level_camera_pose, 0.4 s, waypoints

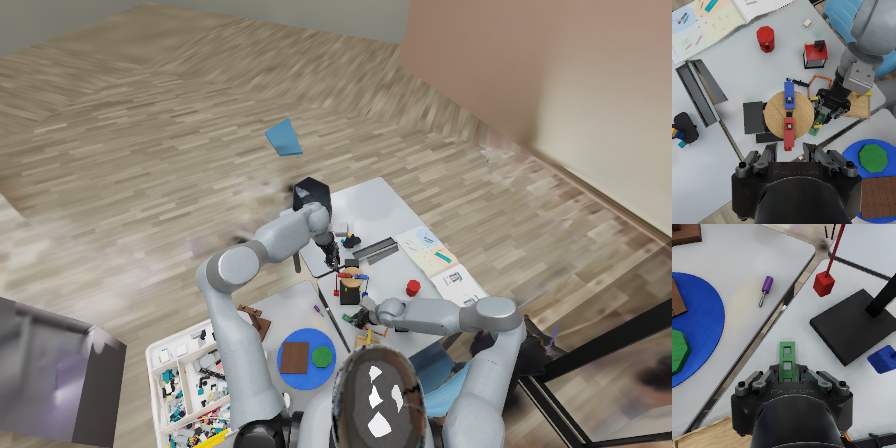R 80 1279 523, -43 86 27, 53 0 85, 23. L 21 1015 624, 27 96 -2, -8 0 -100, 37. Camera 1292, 1 77 64, 100 -1 0
R520820381457586527553500585023 L505754406527596498492500400037

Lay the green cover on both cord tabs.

R520814381458587526553500585000 L501757406530595497485501401028
